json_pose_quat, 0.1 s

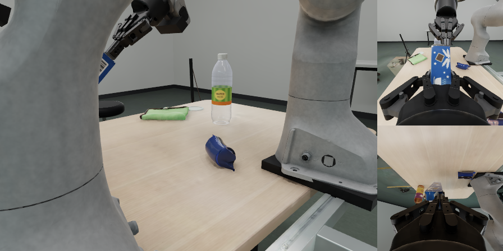R 317 23 245, 2 71 -70, -100 3 0, 1. L 337 107 193, -2 -93 -38, -100 2 1, 47. Camera -239 281 256, 74 -61 -29, -64 -77 -1
{"right": {"position": [0.317, 0.023, 0.245], "rotation": [0.279, -0.642, 0.661, 0.269], "gripper": 0.001}, "left": {"position": [0.337, 0.107, 0.193], "rotation": [0.401, 0.582, -0.591, 0.389], "gripper": 0.047}}

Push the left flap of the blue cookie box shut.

{"right": {"position": [0.319, 0.016, 0.251], "rotation": [0.279, -0.642, 0.662, 0.268], "gripper": 0.000}, "left": {"position": [0.336, 0.105, 0.196], "rotation": [0.402, 0.578, -0.593, 0.391]}}
